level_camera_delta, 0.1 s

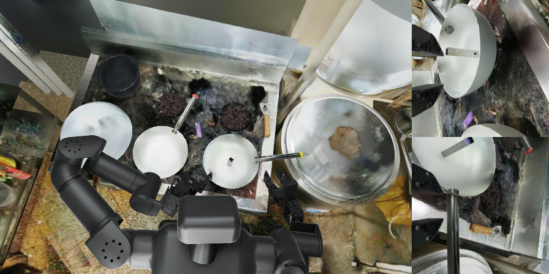R 288 1201 254, -19 56 81, 97 1 22, 37. L -2 1148 247, 44 70 56, -79 0 62, 44. Camera 1327, 0 95 33, 100 0 0

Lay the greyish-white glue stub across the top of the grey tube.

R489512470499499499499 L481497494500500500502
